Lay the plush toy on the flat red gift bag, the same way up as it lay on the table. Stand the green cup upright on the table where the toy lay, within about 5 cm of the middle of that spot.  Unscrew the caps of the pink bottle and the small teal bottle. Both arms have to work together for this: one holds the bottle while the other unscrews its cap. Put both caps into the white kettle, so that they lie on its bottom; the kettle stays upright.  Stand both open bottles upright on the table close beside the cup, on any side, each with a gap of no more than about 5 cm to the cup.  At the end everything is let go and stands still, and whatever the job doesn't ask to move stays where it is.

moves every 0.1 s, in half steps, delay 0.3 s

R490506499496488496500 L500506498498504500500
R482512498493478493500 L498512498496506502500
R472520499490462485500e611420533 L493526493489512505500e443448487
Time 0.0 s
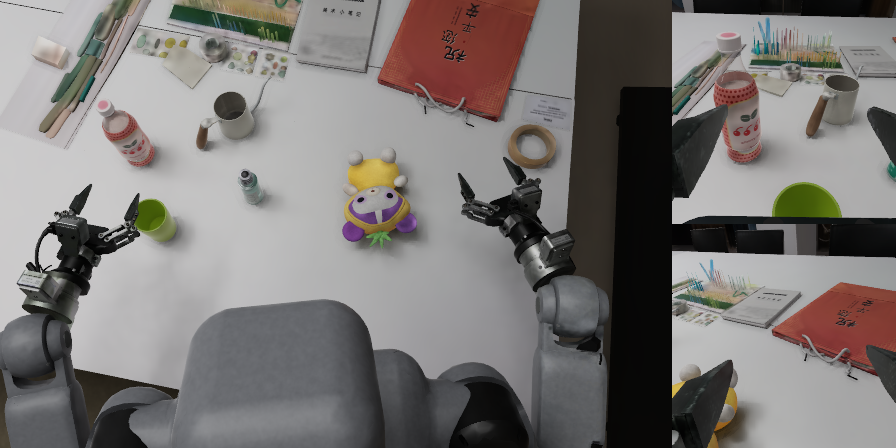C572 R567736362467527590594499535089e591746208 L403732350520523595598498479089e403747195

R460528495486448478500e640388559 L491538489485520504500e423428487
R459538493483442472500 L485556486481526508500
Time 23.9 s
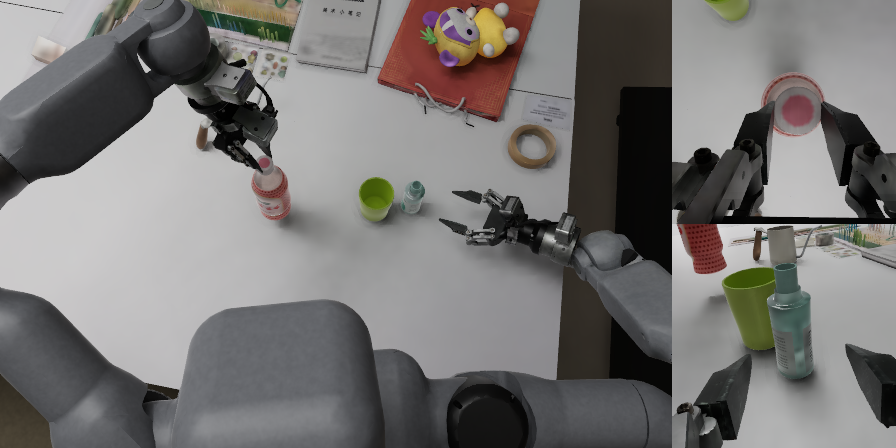C572 R557769353415530543544500590066e634686253 L476722354529594482450499413030e393640302

R412428425504488502515 L612516451500538498490
R408428423502488502511 L597518461500532498490
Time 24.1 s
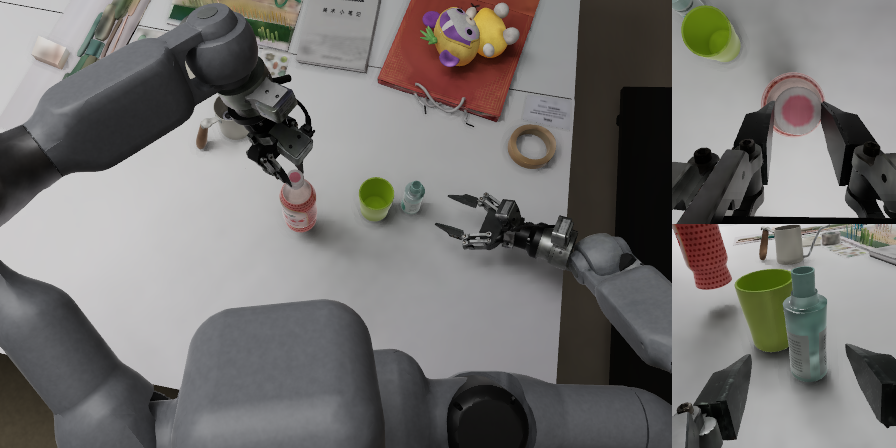C572 R553767349414531541543500590067e634687248 L490724348526594477437499422030e401639307

R410446443502490502510 L559532479500520498490
R410464461502492502506 L531544492500508498490
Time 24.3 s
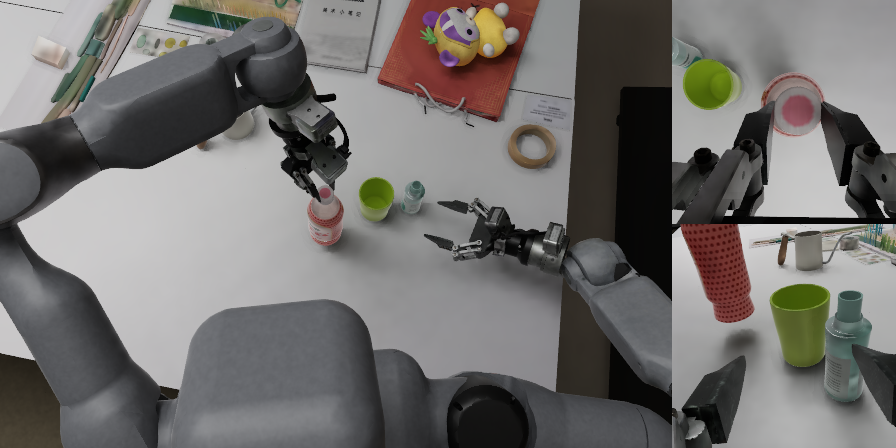C572 R546761342413531538539500592075e633690239 L502726341522594473425498433030e410639312

R410494492 L508538501
R406514509 L502528496
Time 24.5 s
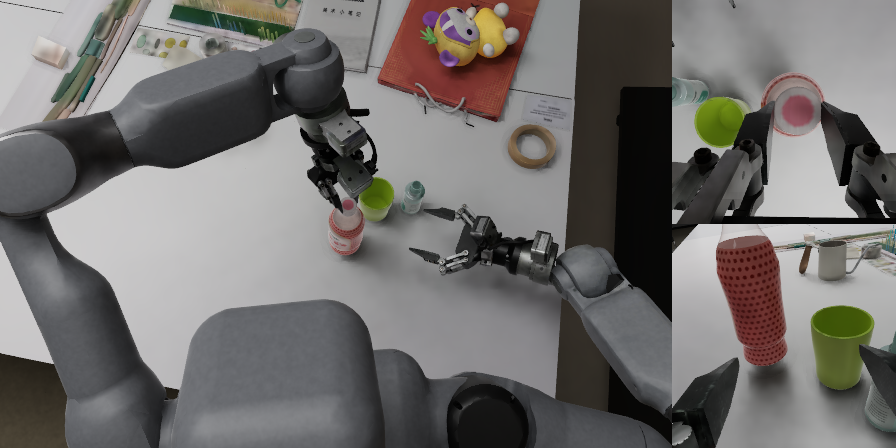C572 R537755336411530535536499593083e632691233 L511729337520594471419499441030e417641316

R418524513 L502512500
R428522510 L500506500
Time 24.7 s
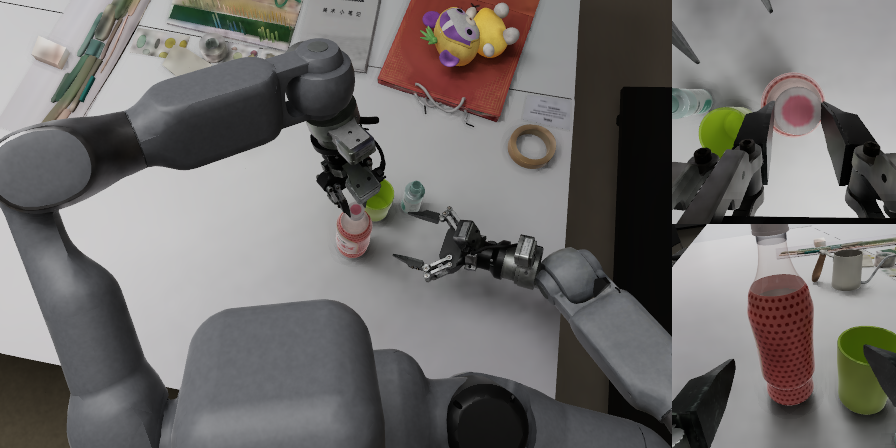C572 R528752334411530534535499594087e632690234 L513733337519594471418499443030e419642318

R445520510 L500506500
R453518505 L500506500
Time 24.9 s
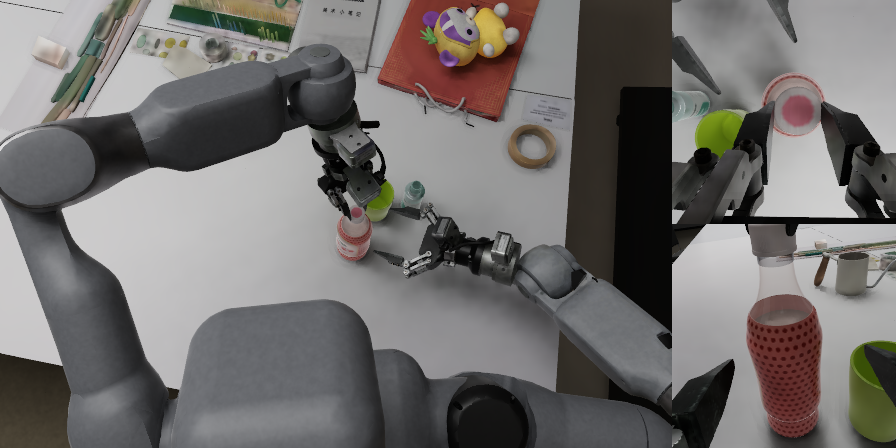C572 R520753336411529534535499594087e633688244 L513735337520593470418499443030e420643318

R476512501 L500506500
R493508495 L500506500
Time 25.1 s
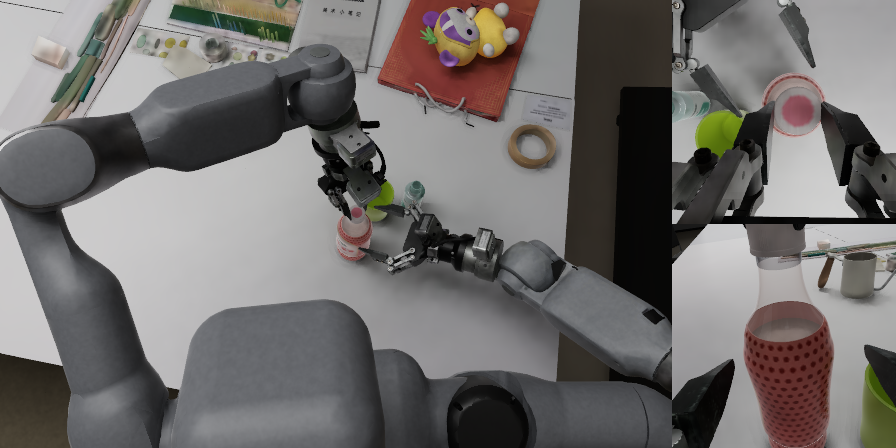C572 R513755338410529533535499594087e634686255 L513735337520593470418499443030e420643318

R502504498 L500506500
R502504498 L500506500
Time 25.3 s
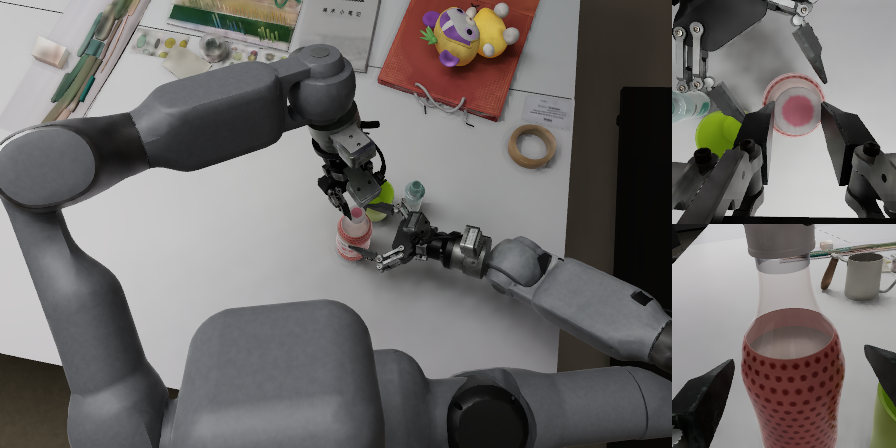C572 R509756339410529533534499594087e633684262 L513735337520593470418499443030e420643318

R502504500 L500506502
R502504500 L500506502
